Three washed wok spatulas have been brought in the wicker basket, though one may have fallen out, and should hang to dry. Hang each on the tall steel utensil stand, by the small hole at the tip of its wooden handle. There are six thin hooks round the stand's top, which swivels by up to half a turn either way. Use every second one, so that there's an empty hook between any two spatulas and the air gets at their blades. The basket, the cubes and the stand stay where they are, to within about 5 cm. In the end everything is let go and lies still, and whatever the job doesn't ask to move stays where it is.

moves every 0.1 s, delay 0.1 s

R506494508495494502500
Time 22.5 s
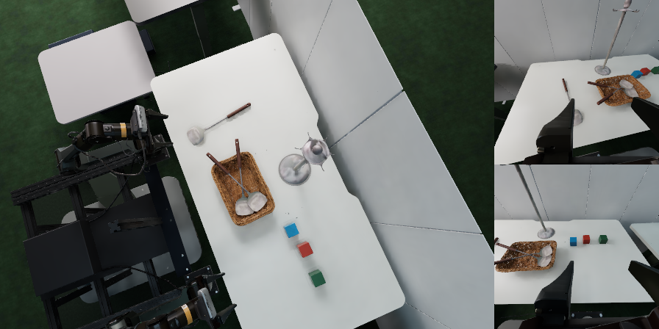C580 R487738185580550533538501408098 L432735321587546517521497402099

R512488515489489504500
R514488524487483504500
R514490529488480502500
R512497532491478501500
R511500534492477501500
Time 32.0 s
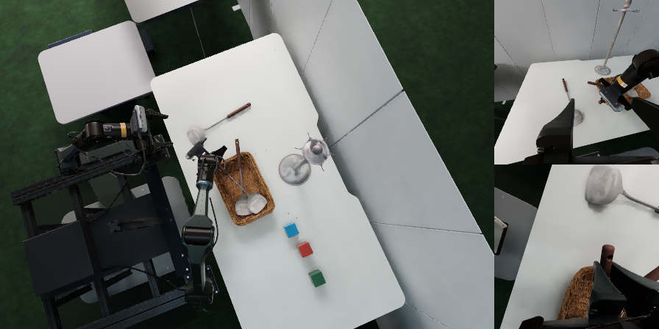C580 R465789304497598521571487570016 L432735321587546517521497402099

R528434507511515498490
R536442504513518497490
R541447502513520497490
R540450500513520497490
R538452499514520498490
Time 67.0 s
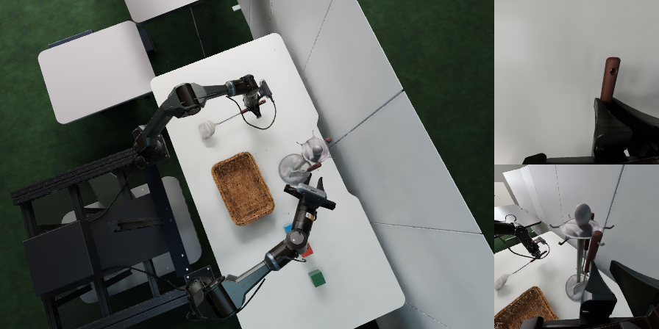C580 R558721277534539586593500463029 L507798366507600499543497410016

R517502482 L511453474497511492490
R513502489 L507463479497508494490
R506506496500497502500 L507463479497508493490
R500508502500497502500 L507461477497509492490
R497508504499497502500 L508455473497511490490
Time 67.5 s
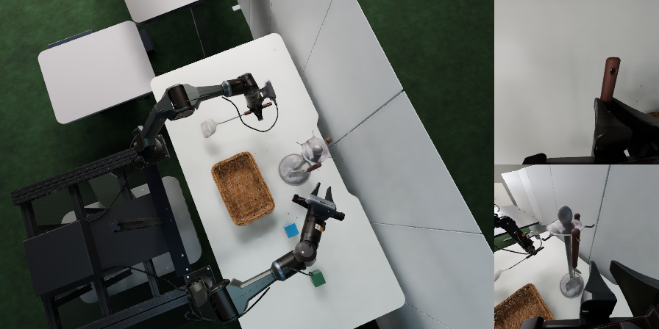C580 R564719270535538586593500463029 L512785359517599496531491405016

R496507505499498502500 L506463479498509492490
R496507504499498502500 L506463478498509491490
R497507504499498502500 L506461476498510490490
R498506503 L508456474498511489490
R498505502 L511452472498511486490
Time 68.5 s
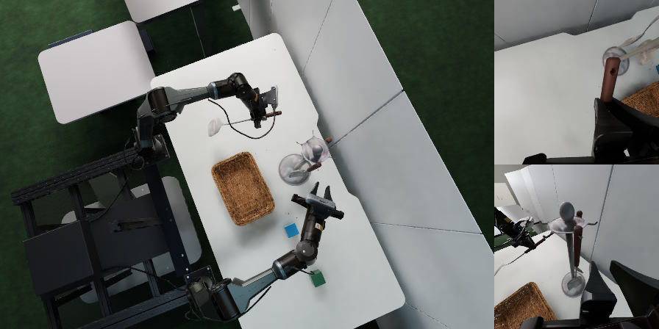C580 R563721271532539586593501464029 L519759341541590485499484401016

L509456473498511484490
L510455471498511484490
L509458473499510485490
L509456472499510484490
L508454471499511483490
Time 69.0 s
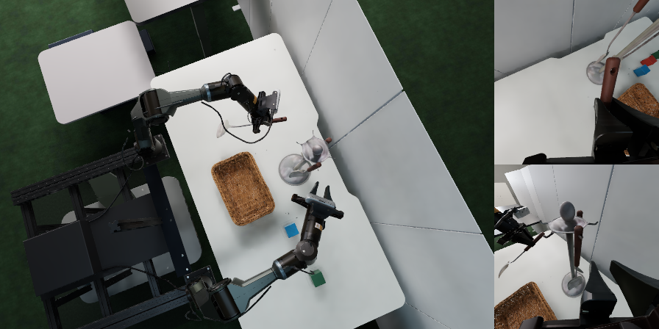C580 R563721271532539586593501465029 L524747331554581477482484403016

L507457473499510484490
L507456471499511484490
L507456471499510484490
L506457472499510484490
L504464479499507488490
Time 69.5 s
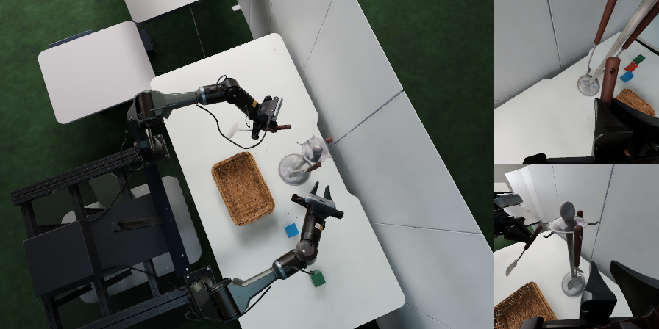C580 R563721271532539586593501465029 L527736321564570468466489407016

L503467482499505489490
L503469483499505490490
L504468483499505489490
L503469484499505490490
L502470487499504491490
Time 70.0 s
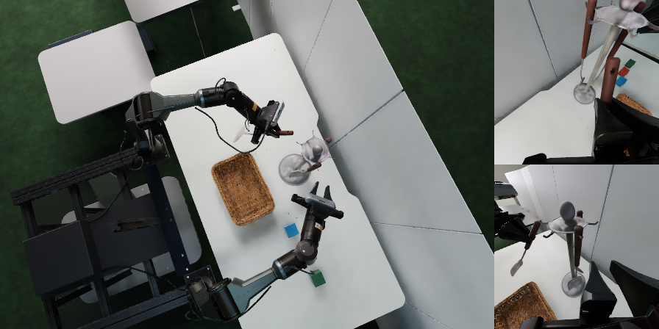C580 R563721271532539586593501465029 L529730315568564463458492409016

L502471489499503491490
L501472489499503492490
L501472489499503492490
L501472489499503492490
L501473491499502492490
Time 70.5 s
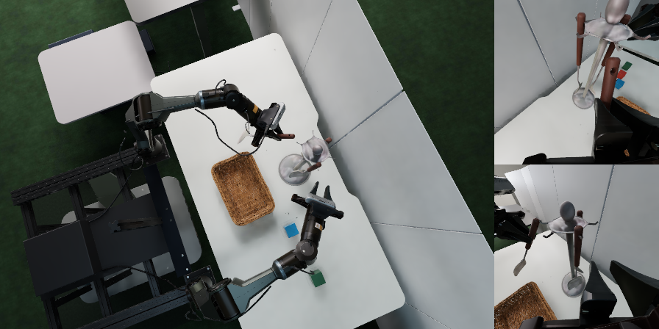C580 R563721271532539586593501465029 L531728312570560461455495411016

L500475493499501493490
L499476495499501494490
L498478495498501495490
L498479496498501496490
L498479496499501496490
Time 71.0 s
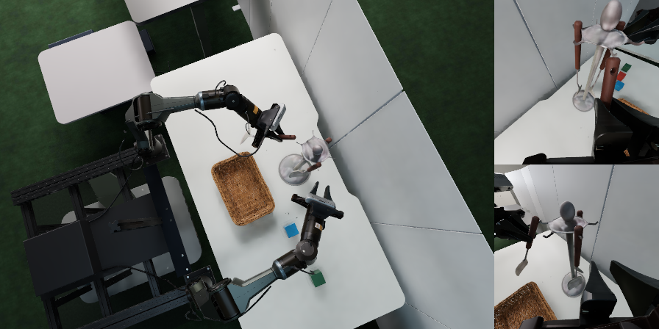C580 R563721271532539586593501465029 L532726311571558461454496411016

L497482497499501497490
L497489497
L498496497
hold
hold
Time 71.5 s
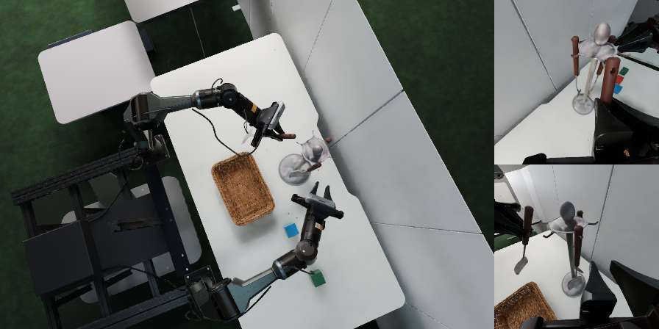C580 R563721271532539586593501465029 L531721310573555460453497412016

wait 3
L502503499501500500490
L504505497
L505507496502500499490
L506507498
L508508500
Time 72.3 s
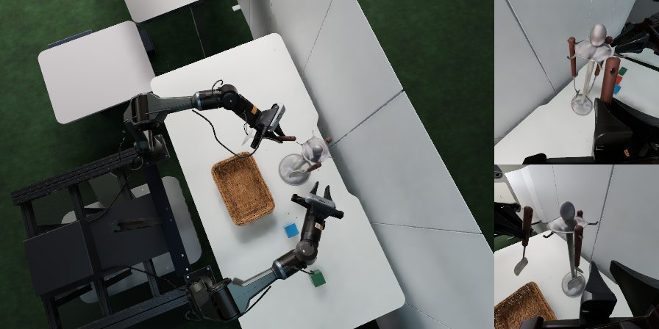C580 R563721271532539586593501465029 L531720308573555459452497412016

L508511501
L507510501
L505507502
L504504503
L503504503
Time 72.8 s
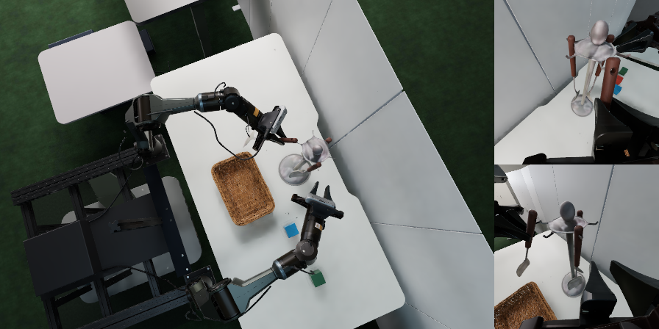C580 R563721271532539586593501465029 L533722307572555459452497412016

L503504503
L503504503
L503504503
L502504502
L501503501
hold
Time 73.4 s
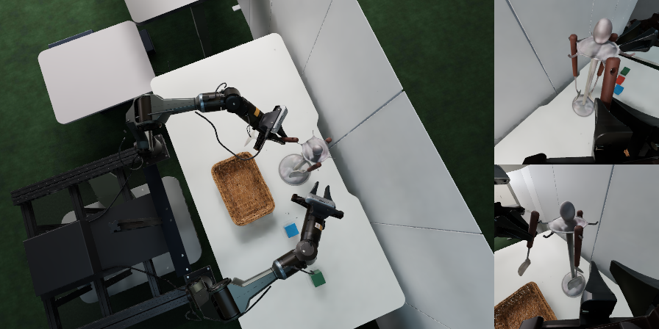C580 R563721271532539586593501465029 L534723308573555460453498412016

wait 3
L501501500
L502501499501500501490
L504502498
L505502498
L505503497499500499490
L505502497
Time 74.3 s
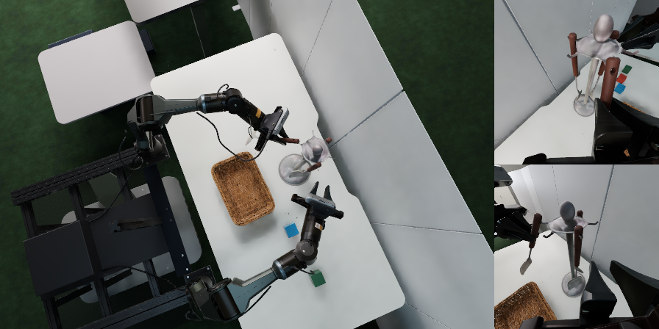C580 R563721271532539586593501465029 L535724308573556461452501412016

L506502497498499498490
L506503496497500498490
L505503496497500499490
L502502497
L501501498
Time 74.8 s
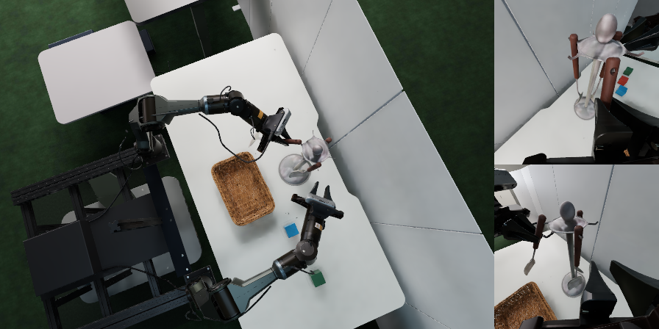C580 R563721271532539586593501465029 L537725307574554461453501412016

L500500498
L500500498
L500500498
hold
hold
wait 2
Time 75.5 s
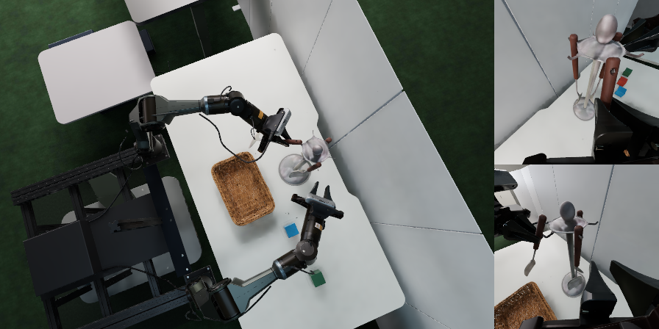C580 R563721271532539586593501465029 L537725307574554460453500412016

hold
L503502498497500494490
L506503496494500489490
L509504495492501485490
L511504495492501484490
L508503498495501489514
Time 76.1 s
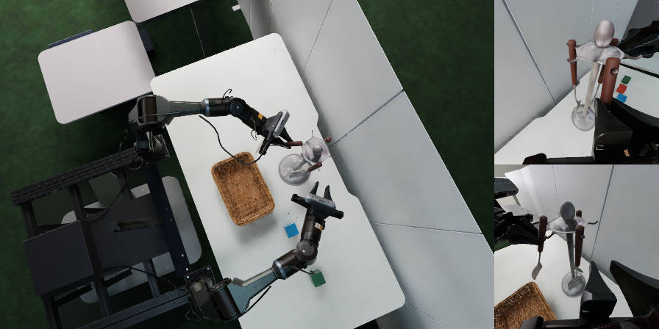C580 R563721271532539586593501465029 L539726304580541456453498412016

L505501501498500494511
L501501502500500498508
L499502502
L499503502
L499502502
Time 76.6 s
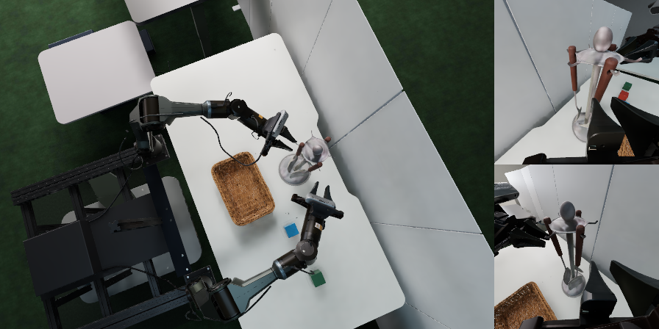C580 R563721271532539586593501465029 L541726304583533455453500412027

L494500505500500501516
L489498507500500501516
L478492512500500500521
L470486514500501500515
L468484514500502499507
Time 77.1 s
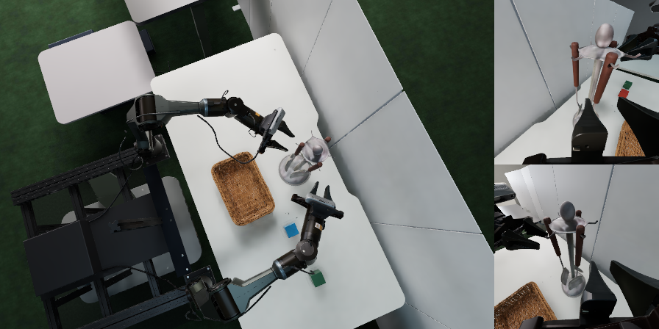C580 R563721271532539586593501465029 L537726307583535456454499411052

L472485511500502499505
L476490508
L480492506
L483494505
L485495503
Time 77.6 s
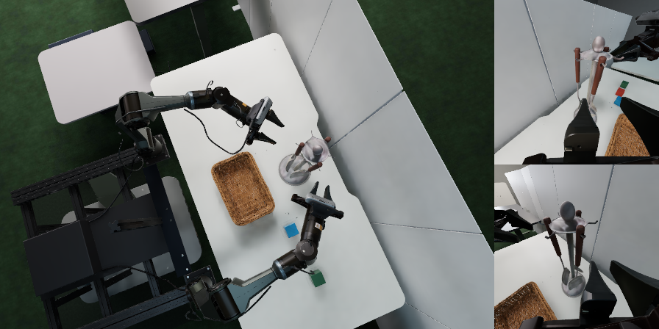C580 R563721271532539586593501465029 L528721313584533457455498411060

L487496502
L488496502
L489496502
L489496501
L490497501
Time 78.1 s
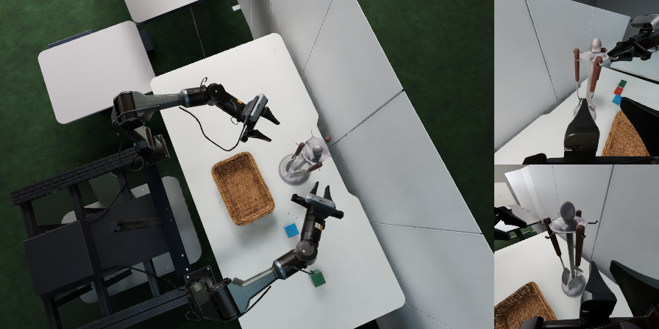C580 R563721271532539586593501465029 L524719314584533456454499411060

L492498500
L495499499
L496499498
L496499497
L496499497
L496499497
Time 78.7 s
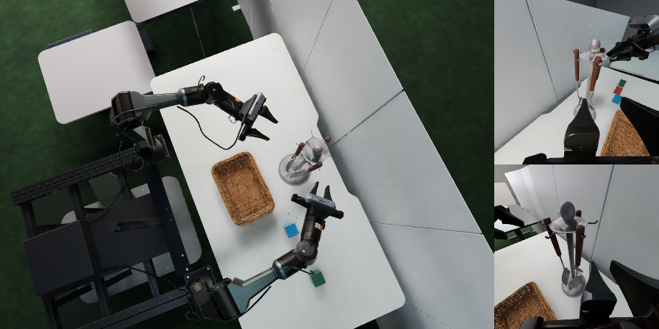C580 R563721271532539586593501465029 L523719315584533456454499411060

L497499498
L498500499
hold
hold
hold
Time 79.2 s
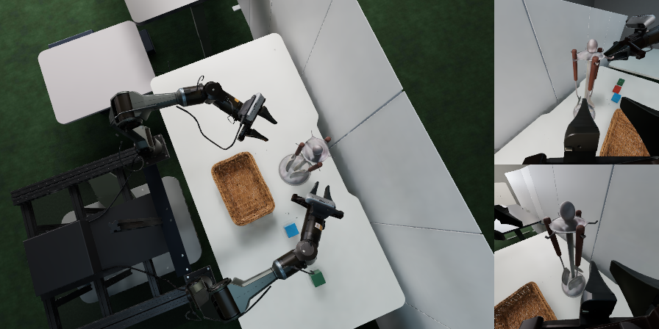C580 R563721271532539586593501465029 L522719314583533455452500412060

hold
hold
hold
hold
hold
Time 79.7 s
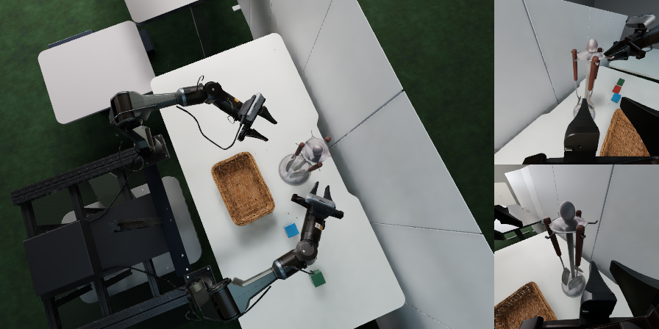C580 R563721271532539586593501465029 L522719314583534455452500412060

hold
hold
hold
hold
hold
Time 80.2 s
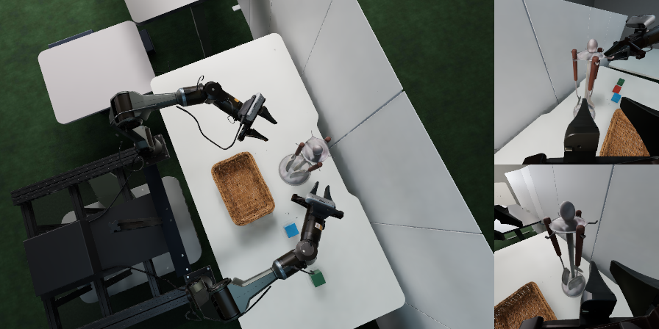C580 R563721271532539586593501465029 L522719314583534455452500412060

done
